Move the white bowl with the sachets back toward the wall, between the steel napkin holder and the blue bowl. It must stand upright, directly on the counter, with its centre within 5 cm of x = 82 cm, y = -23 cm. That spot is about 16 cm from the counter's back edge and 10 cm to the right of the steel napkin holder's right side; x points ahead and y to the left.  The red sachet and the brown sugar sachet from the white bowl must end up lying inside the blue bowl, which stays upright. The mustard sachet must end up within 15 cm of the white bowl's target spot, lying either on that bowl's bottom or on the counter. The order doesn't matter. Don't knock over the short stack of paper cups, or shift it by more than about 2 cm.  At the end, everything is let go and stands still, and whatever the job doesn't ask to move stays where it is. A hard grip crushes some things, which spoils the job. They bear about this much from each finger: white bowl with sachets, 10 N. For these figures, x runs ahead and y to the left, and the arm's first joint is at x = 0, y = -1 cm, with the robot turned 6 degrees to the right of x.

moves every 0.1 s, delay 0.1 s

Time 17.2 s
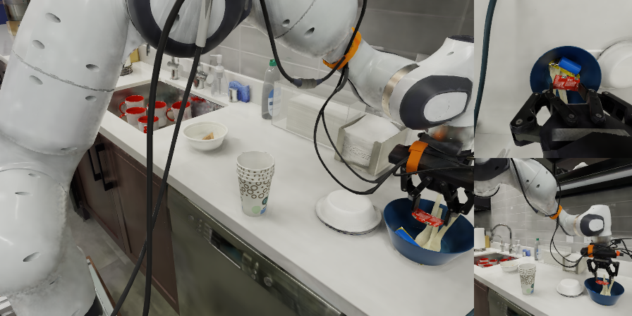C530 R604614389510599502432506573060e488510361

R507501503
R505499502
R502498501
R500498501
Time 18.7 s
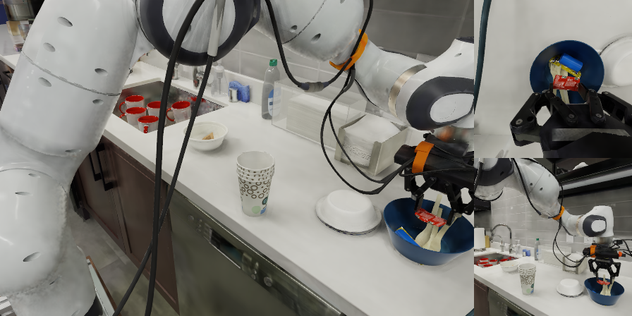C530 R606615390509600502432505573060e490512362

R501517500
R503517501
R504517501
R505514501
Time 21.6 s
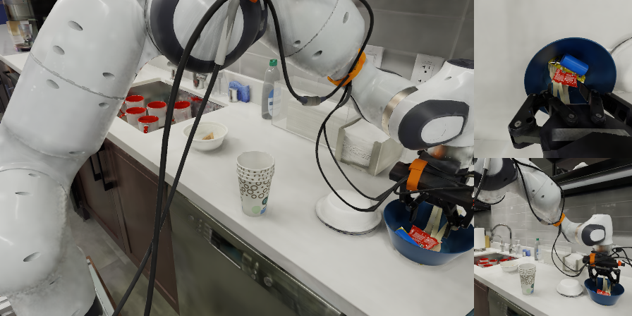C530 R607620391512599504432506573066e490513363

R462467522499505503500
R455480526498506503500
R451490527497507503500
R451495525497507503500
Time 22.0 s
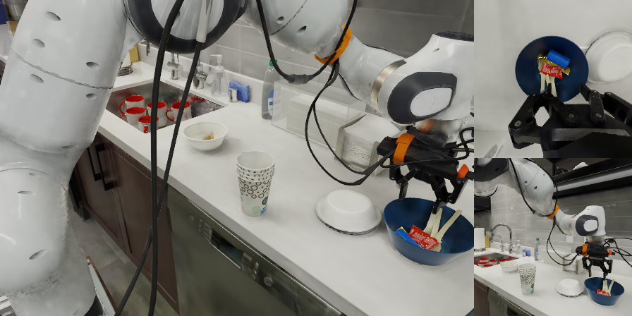C530 R599613401511599505433503575066e484508363

R452497523496507502500
R455496521496507501500
R457495521496507501500
R458494521496507500500
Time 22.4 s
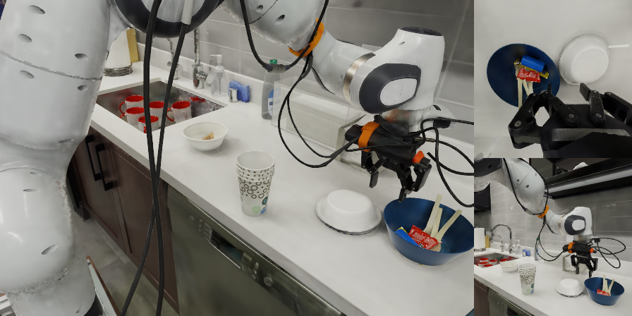C530 R586613411508600504437501578066e479504366

R459494521496507500500
R459495522496507499500
R460495522497507499500
R460495523497507499500
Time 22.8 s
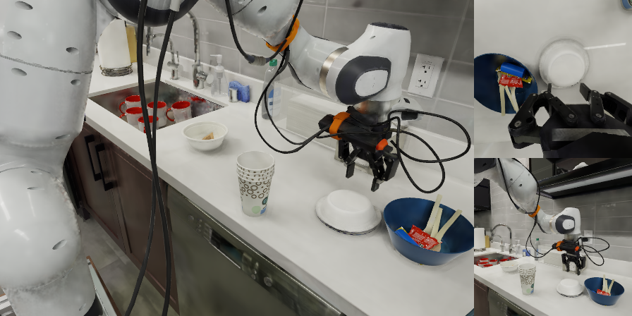C530 R575613421506600503441501581066e474502367

R461495522497507499500
R461495522496507499500
R462495522496507498500
R462495522497507498500
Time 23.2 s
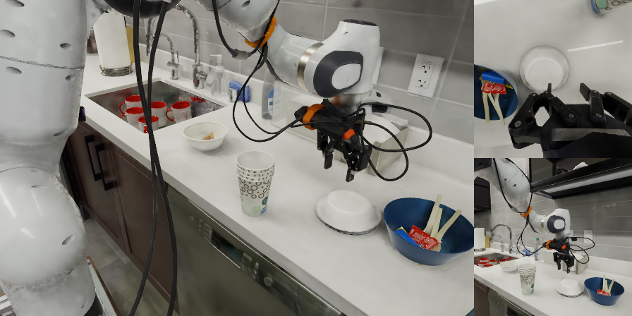C530 R564613431505600502445501584066e470500369

R462495522497507498500
R463495522497507498500
R463495522497507498500
R464495523497507498500
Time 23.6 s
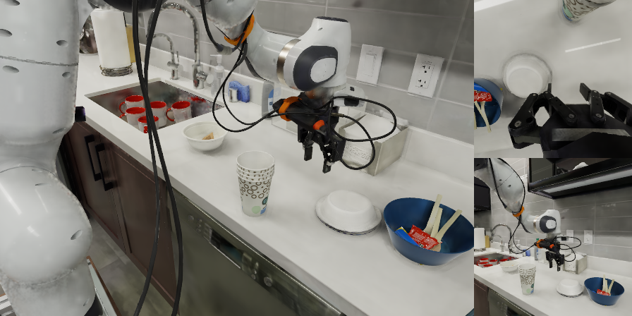C530 R553614441505600502450501586066e466499370

R464495522497507499500
R464495522496507499500
R464495522496507499500
R464495521496507499500
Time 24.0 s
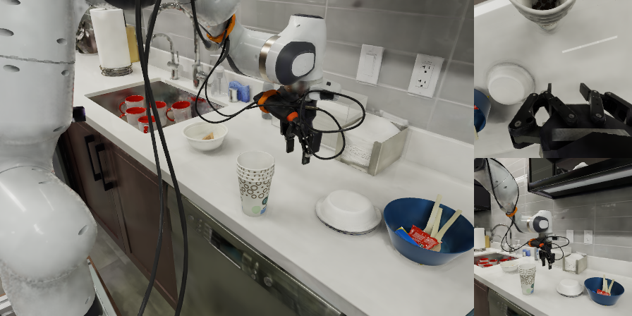C530 R542614451504600502454500589066e463499372

R464495521496507499500
R464495520495507499500
R465495520495507499500
R465495520495507499500
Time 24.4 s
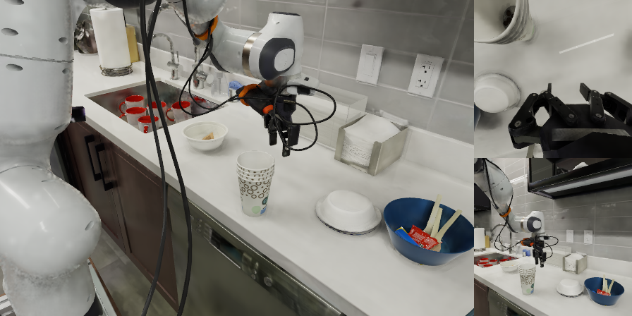C530 R531614461504600502458499591066e460499375

R466495521495507499500
R468495522495507499500
R469495524495507499500
R470496525495507499500
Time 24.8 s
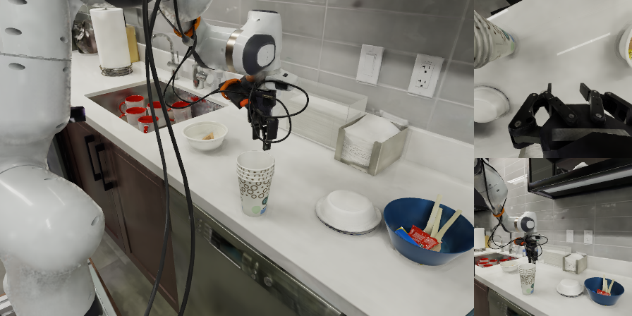C530 R519613469503600502463499593066e458499377

R471497527494507499500
R472499528494507499500
R473500529494507499500
R473501530495508498500
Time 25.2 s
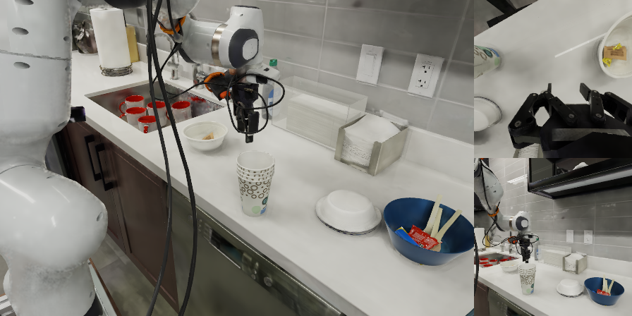C530 R508612479501600501467499595066e456500380

R473501530495508498500
R473501530495507498500
R473501530494507498500
R473502530494507498500
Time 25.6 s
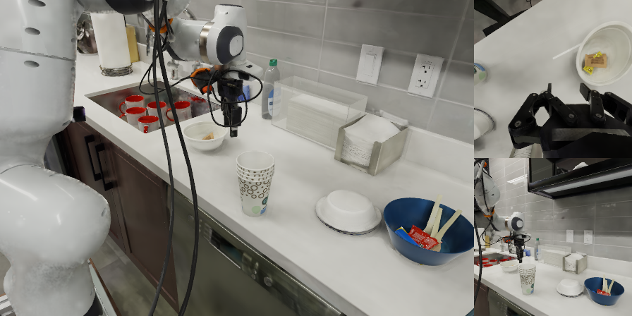C530 R497613488500600501472499596066e454502385

R474503530495507498500
R475506530495508498500
R477507528495507498500
R484507521495506498500
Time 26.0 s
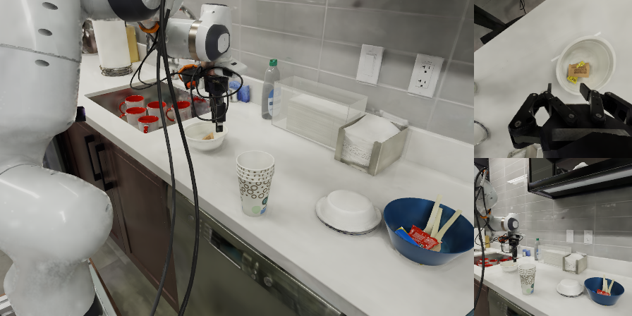C530 R487614497499600500477499597066e453506390

R488507518495506498500
R492506515495505498500
R493505513495505498500
R495504510496505498500
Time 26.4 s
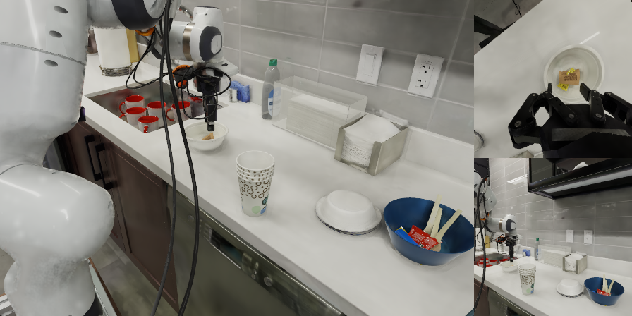C530 R482616503499600500480500598066e452509394

R495503508496504497500
R496503506496504497500
R497502506496504497500
R498502505496504498500
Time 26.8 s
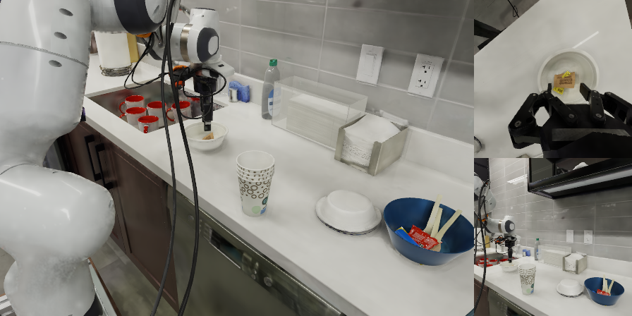C530 R479617506498600500482500598066e451511396

R499502504496503498500
R499502504495503498500
R499502502495503498500
R500501501496503497500
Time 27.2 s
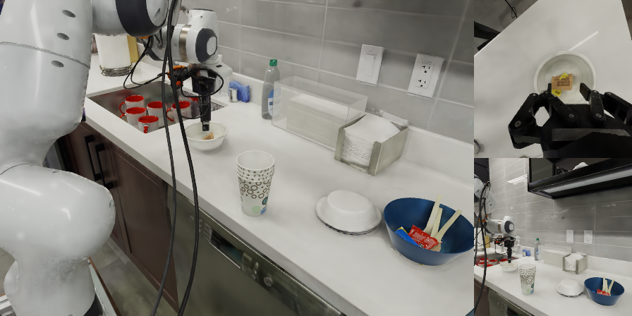C530 R478618507498600499482500598066e451512398

R502500500496503497500
R503499499496503497500
R504499499496503497500
R504499498496503497500
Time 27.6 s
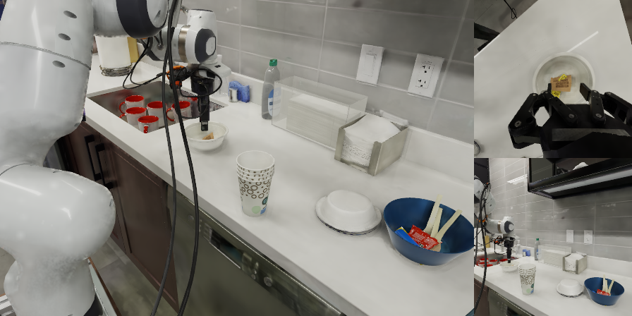C530 R478618507498600499483501599066e451513398

R504500499497502497500
R503500499498501498500
R503500499
R502500499
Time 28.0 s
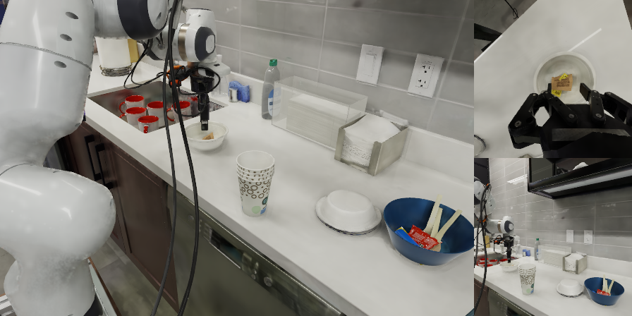C530 R478618507500600496485504599066e451513399

R502500499
hold
hold
hold
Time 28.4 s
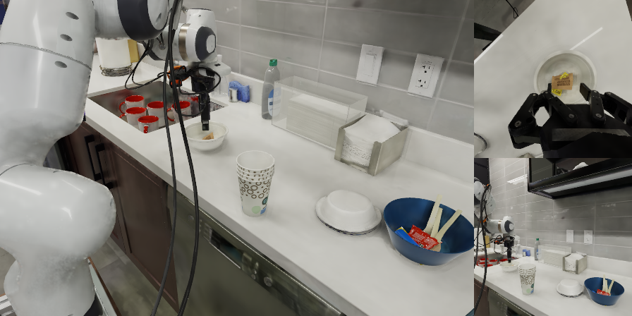C530 R479618507501600496485504599066e451514400

hold
R500508500500498500500
R500516500
R501525500500497500500
R501529500501496500500
R502526502502496500500
R502523502502497500500
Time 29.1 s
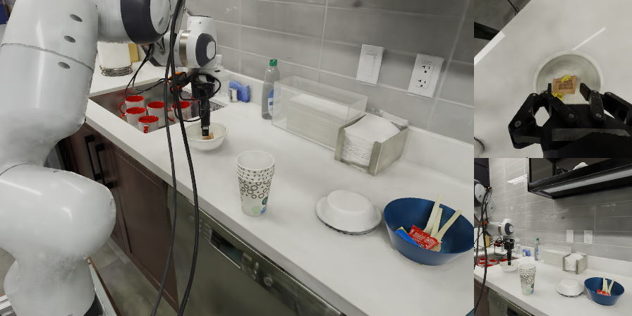C530 R479625507500600494484506599066e451516401

R502519502502497500500
R502515501503497500500
R501513502503497500500
R501512501503497500500
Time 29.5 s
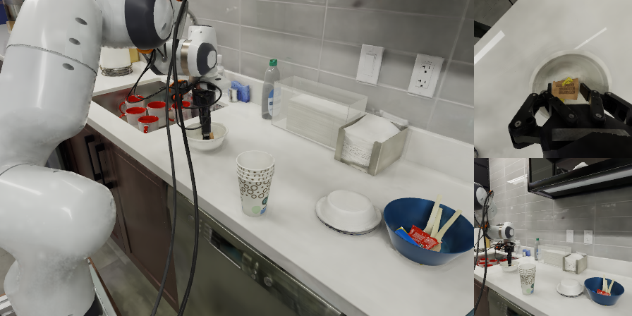C530 R479630507500600494484506598066e452518403

R501509501503498500500
R501508500502498500500
R501508500502498500500
R501507500503498500500
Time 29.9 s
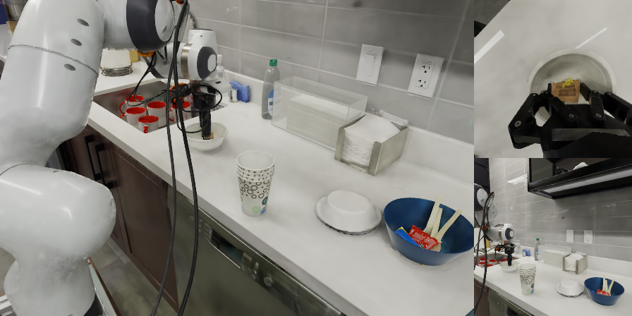C530 R479632507500600494484506598066e452519404

R501507501503498500500
R501506501503498500500
R500505500502498500500
R500504500502498500500
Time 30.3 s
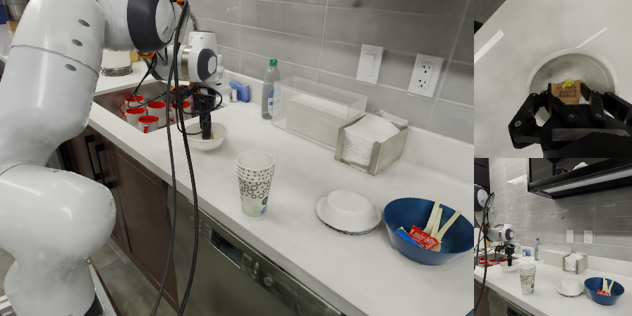C530 R479633507500600494484506598066e452519404

R500503500503498500500
R501503500503498500500
R501502500503498500500
R500502499
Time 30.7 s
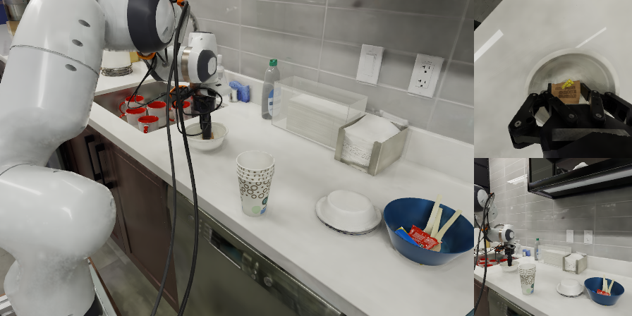C530 R479634507501600495483505598066e452519404

hold
R499498498
R499497498
R499497497
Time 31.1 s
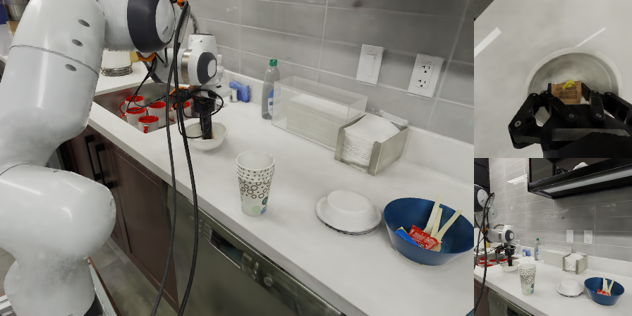C530 R479635507501600496482504598066e452519404

R499497498
R499497498
R499498499
hold
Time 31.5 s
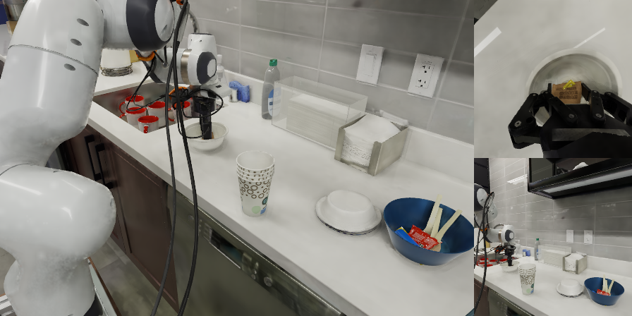C530 R479634507501600496482504598066e452518403

hold
hold
hold
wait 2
R499501501500500500486
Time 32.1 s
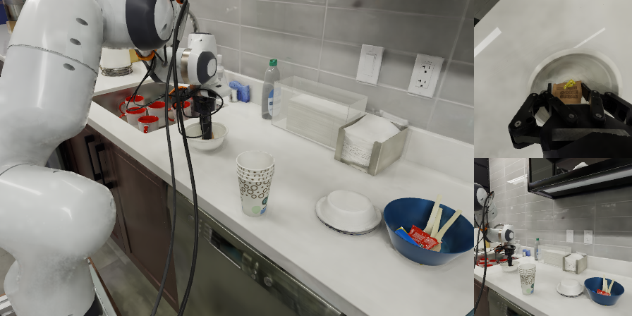C530 R479634506501600496482504598066e452518403

R499501501500500500486
R499501501500500500489
hold
R499492501
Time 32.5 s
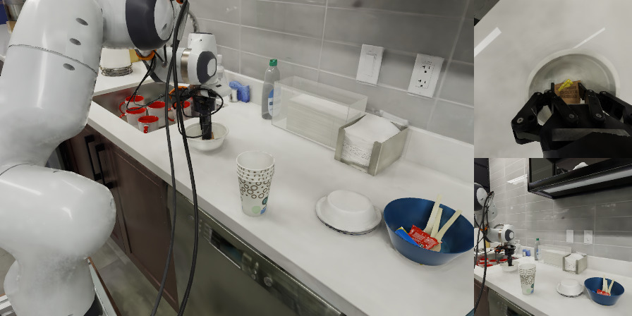C530 R479634507501600496482504598054e452518403

R499483501
R500469501
R501457500
R506451493498499501500
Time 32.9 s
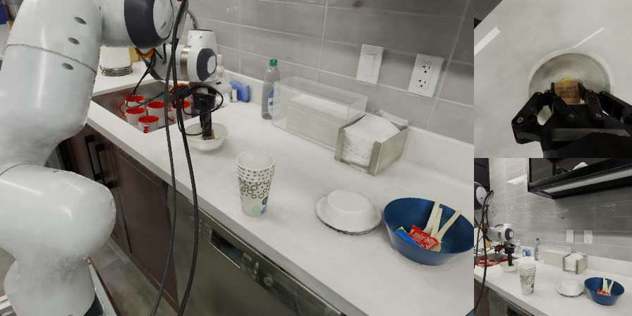C530 R479629507501600498482502598053e452516401

R511449488498498501500
R520458480498497500500
R527467473498496500500
R531480466498496500500
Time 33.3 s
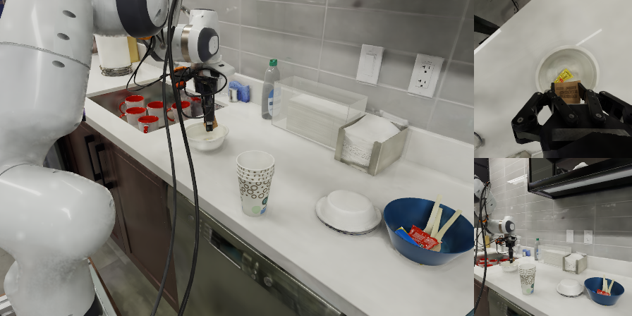C530 R484616505501600498479502598053e452511396

R532489461498495500500
R532494459498495499500
R532496460499495499500
R532497462500495499500
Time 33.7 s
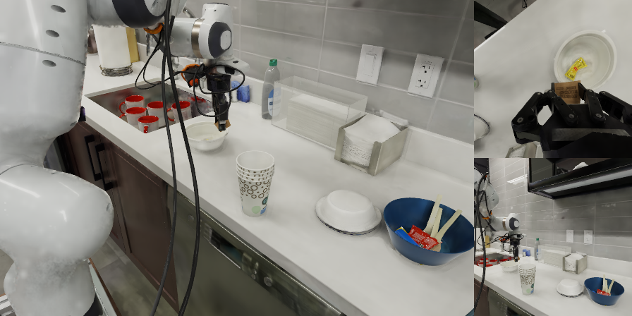C530 R494614494501600497475504597053e454507391

R532497462500495499500
R533497463500495499500
R533496464501495498500
R533496464501495498500
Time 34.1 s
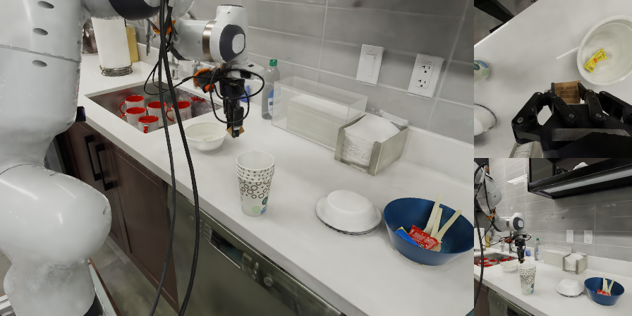C530 R505614484502600496470504595053e455503386

R532496464501495498500
R532496464501494498500
R533496465501494498500
R533496465501494498500
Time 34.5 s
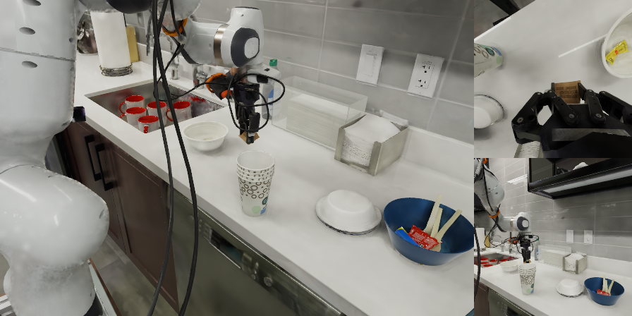C530 R515614474503600497466504594053e457501381

R534496466501494498500
R534496466501494498500
R534496466500495498500
R533496467500495498500
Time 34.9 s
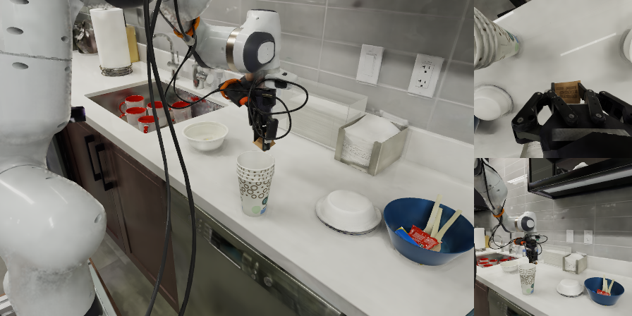C530 R525614463504600498461504592053e458499377

R533496467501494498500
R534496468501494498500
R534496467501494498500
R534496467501494499500
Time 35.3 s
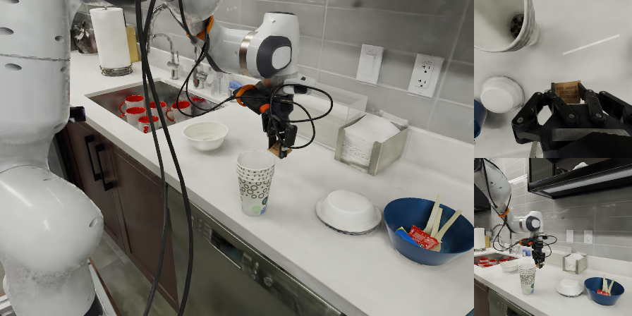C530 R535614453505600498456504590053e460498373

R534496468501494499500
R534496469501495499500
R534496469501495498500
R534496470501495498500
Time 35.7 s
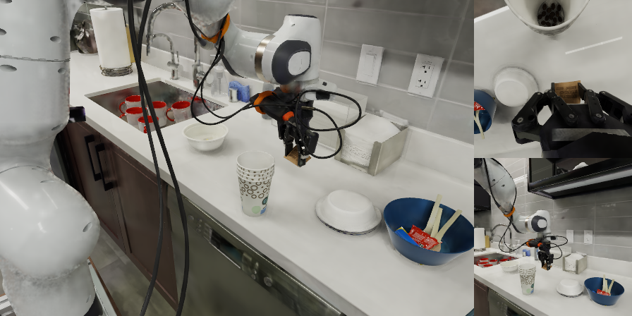C530 R546614443505600499452504588053e462498371

R534496470501494498500
R534496469501494498500
R535496469501494498500
R535497470501494499500
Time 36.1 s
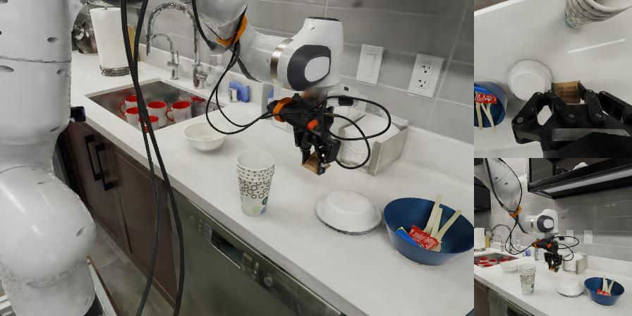C530 R556613433507600499448504585053e465498368

R536497470500494499500
R537497471500494498500
R540497473500495498500
R541498474500495498500
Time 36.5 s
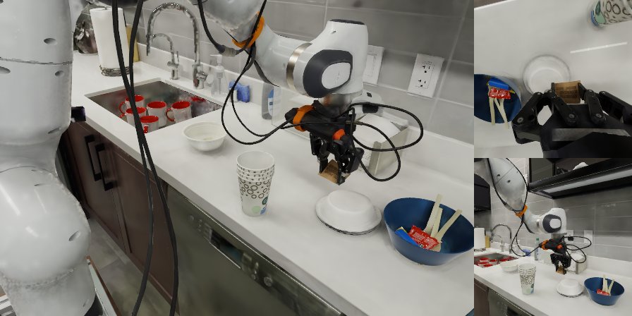C530 R564613422507600500443504582053e467498366

R543499474500494498500
R545501474500494498500
R546502474500494498500
R547502475500495498500
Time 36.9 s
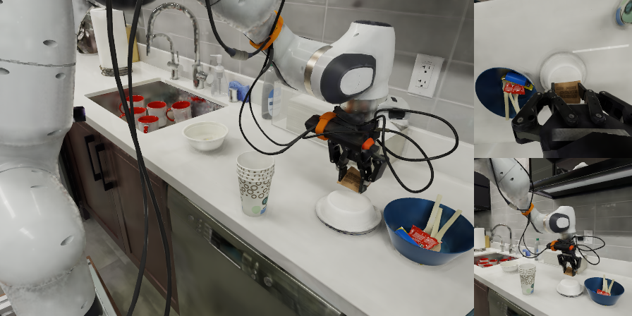C530 R574612412508600501439504579053e470499364

R547502475500495499500
R547503475500495499500
R547503474499495499500
R545504474499495499500
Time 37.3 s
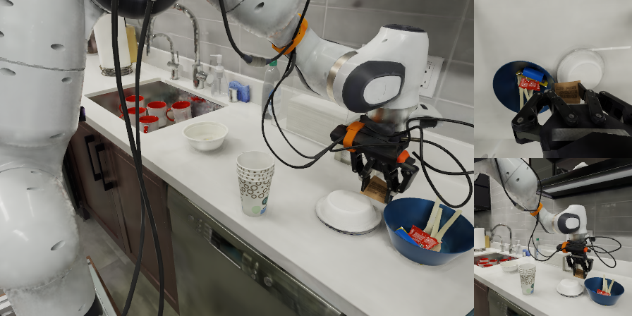C530 R584612402509600503436504577054e475501363

R542504476499496500500
R535504483499496500500
R530503486499497500500
R526503489498497501500
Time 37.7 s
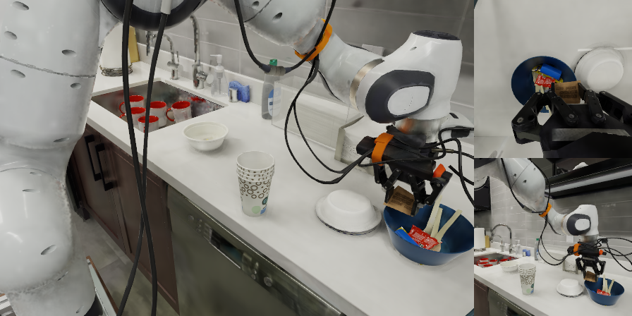C530 R593613394511599503434505575054e479504362

R523502491
R521502493
R519502494
R517502495
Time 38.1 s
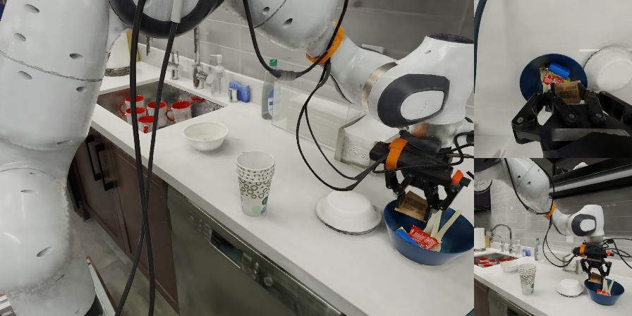C530 R597613391511599503433505574054e482505362

R516502495
R515502495
R514501495
R514501495499498501500
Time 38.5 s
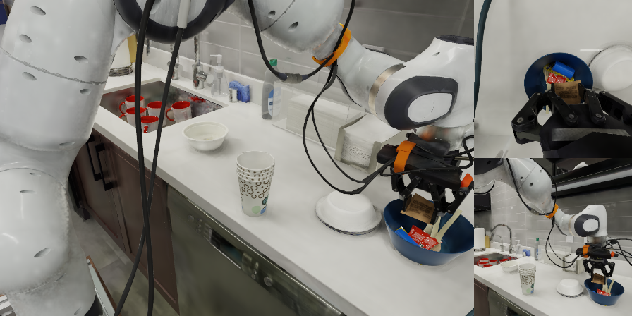C530 R599614389511599503433505574054e483506362

R512501497
R511501499
R509501501
R508501502
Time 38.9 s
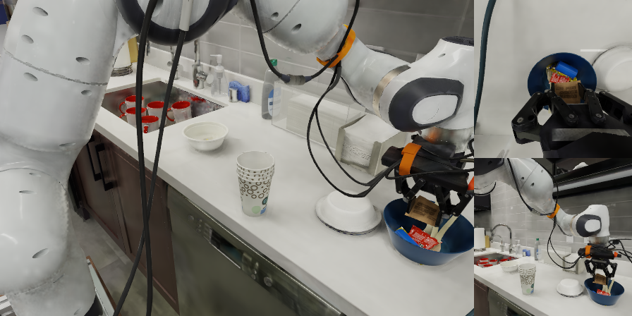C530 R601614388511599503432505573054e484507362

R508501502
R508501502
R508501501
R506501500
